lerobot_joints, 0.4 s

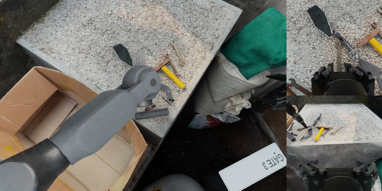R joints -143 48 110 121 55 -31 -49, 300 -461 348, 75 32 -58, 38 -92 -1, 102. L joints 149 80 -102 -82 -150 32 -53, 558 -124 248, 38 -19 -91, -45 -89 0, 31. Camera 254 40 993, 32 -19 -93, -51 -86 0
{"right_j1.pos": -142.7, "right_j2.pos": 48.1, "right_j3.pos": 110.3, "right_j4.pos": 121.0, "right_j5.pos": 54.5, "right_j6.pos": -30.7, "right_j7.pos": -49.1, "right_grip.pos": 100, "left_j1.pos": 149.1, "left_j2.pos": 79.6, "left_j3.pos": -102.3, "left_j4.pos": -82.2, "left_j5.pos": -150.4, "left_j6.pos": 31.9, "left_j7.pos": -53.1, "left_grip.pos": 30}

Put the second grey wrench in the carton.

{"right_j1.pos": -142.7, "right_j2.pos": 48.1, "right_j3.pos": 110.3, "right_j4.pos": 121.0, "right_j5.pos": 54.5, "right_j6.pos": -30.7, "right_j7.pos": -49.1, "right_grip.pos": 100, "left_j1.pos": 149.2, "left_j2.pos": 79.8, "left_j3.pos": -102.2, "left_j4.pos": -81.9, "left_j5.pos": -150.2, "left_j6.pos": 31.9, "left_j7.pos": -52.9, "left_grip.pos": 29}
